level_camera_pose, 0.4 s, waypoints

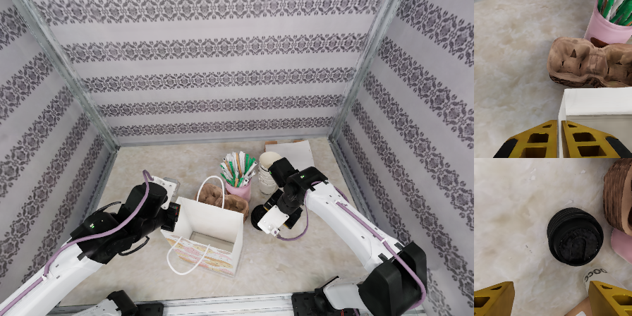R 123 684 313, -16 98 9, -74 -18 65, 52. L -197 590 300, 19 73 66, 96 1 -28, 2. Camera 849, -1 77 63, 100 2 0
R531671328484598509426482565052 L451648325519573566596501472002

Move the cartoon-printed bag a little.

R531671328484598509426482565051 L442646315511572569599500483000
